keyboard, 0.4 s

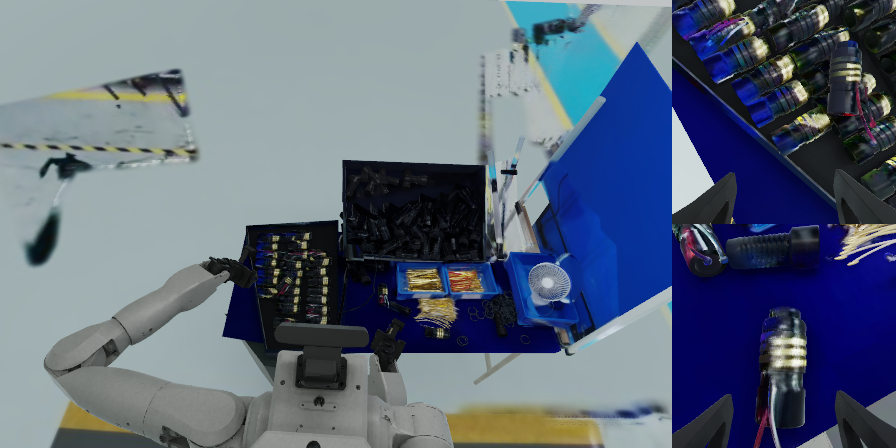R 209 1421 453, 25 77 58, 88 7 -46, 63. L -315 1296 650, 31 88 36, 83 -7 -55, 58. Camera 1488, 1 83 56, 100 -1 0

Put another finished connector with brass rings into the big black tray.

R> d5 f26 w12
